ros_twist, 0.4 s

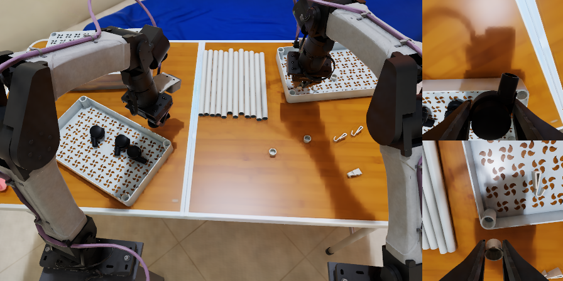R 467 -147 84, 12 5 -99, 1 -100 -5, 17. L 327 219 89, 2 0 -100, -43 -90 -1, 40. Camera -73 2 704, 49 9 -87, 10 -99 -5

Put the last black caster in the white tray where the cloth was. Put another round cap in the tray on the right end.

right_twist: {linear: {x: 0.092, y: -0.038, z: -0.028}, angular: {x: 0.10, y: -0.32, z: -0.12}}
right_gripper: {position: 0.000}
left_twist: {linear: {x: -0.107, y: 0.103, z: -0.002}, angular: {x: 0.01, y: 0.00, z: 0.36}}
left_gripper: {position: 0.000}
